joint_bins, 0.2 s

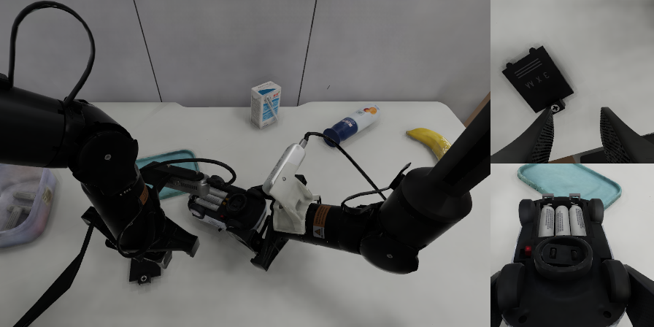R joints 39 113 -22 -17 -59 -8, 244 -25 68, 46 74 -49, 87 -48 8, 80. L joints -45 95 -46 -2 46 -25, 169 119 71, -7 -2 -100, -31 -95 4, 35. Camera 3 -15 465, 66 -2 -75, -2 -100 1

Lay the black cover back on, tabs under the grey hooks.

128 128 128 128 128 128 98 129 125 141 131 121 81 91
